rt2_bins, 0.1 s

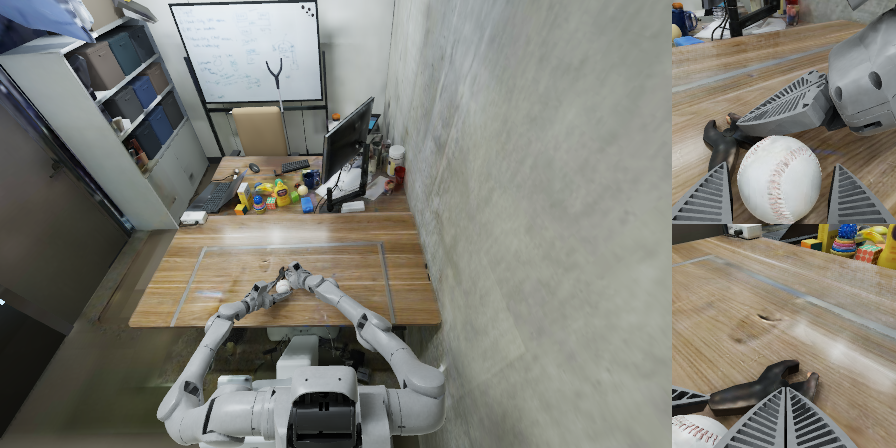R 687 247 33, 58 56 -59, 69 -72 0, 0. L 599 261 39, 68 -49 -54, -58 -81 0, 93. Camera -113 -42 1262, 68 2 -73, 0 -100 -3

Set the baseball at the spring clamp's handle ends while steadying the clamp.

0 128 128 128 128 128 128 255 122 132 136 128 128 128 52
